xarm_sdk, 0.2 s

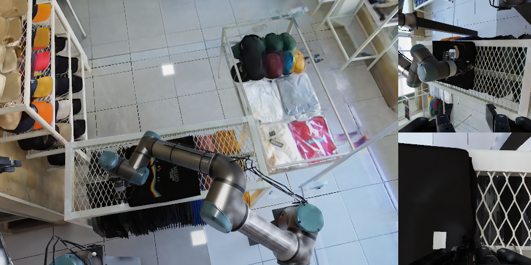R 359 257 626, 0 0 -100, 1 100 0, 10. L 360 550 1045, 13 -64 -76, 1 76 -64, 49. Camera -63 -19 2039, 39 -8 -92, -20 -98 0
right.set_servo_cartesian([359.2, 256.6, 626.5, 179.9, -0.1, 179.3])
right.set_gripper_position(99)
left.set_servo_cartesian([360.1, 550.5, 1045.3, -139.6, 6.1, -175.3])
left.set_gripper_position(478)

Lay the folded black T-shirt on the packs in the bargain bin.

right.set_servo_cartesian([358.2, 253.7, 640.8, 177.0, -0.1, 179.3])
right.set_gripper_position(0)
left.set_gripper_position(482)
